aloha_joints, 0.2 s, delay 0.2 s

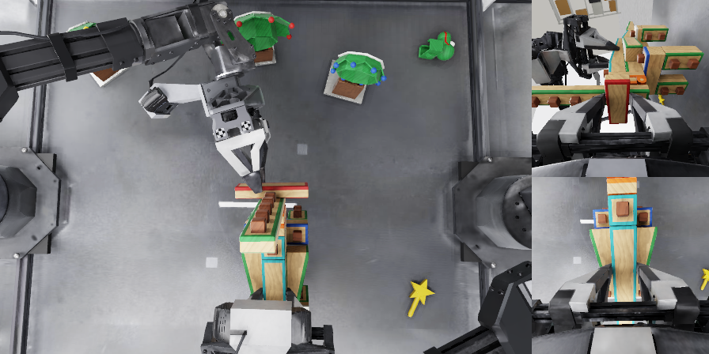R joints 28 32 -31 -28 107 111, -122 -30 189, 53 -8 -85, 3 -99 11, 31. L joints 29 29 -4 -74 96 -144, 31 -2 216, -94 -28 -20, 24 -9 -97, 31. Camera -7 -11 712, 9 -1 -100, 2 -100 1
[0.505, 0.502, -0.068, -1.290, 1.678, -2.516, 0.54, 0.485, 0.563, -0.534, -0.486, 1.867, 1.942, 0.55]

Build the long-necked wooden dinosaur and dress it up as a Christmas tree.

[0.463, 0.512, -0.058, -1.296, 1.683, -2.517, 0.00, 0.453, 0.563, -0.537, -0.508, 1.876, 1.944, 0.00]
